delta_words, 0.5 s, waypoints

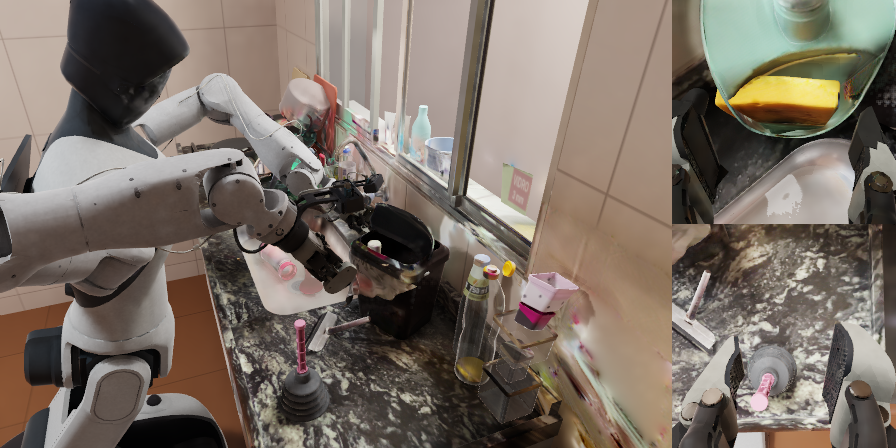R 7 475 666, 63 75 22, 33 0 -94, 51. L 115 662 1113, 80 54 -25, -30 0 -95, 79. Camera 932, 0 50 87, 100 0 0

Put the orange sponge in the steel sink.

R right 0 tipaway 0 open 1 L right 23 down 16 near 6 cw 1 close 52
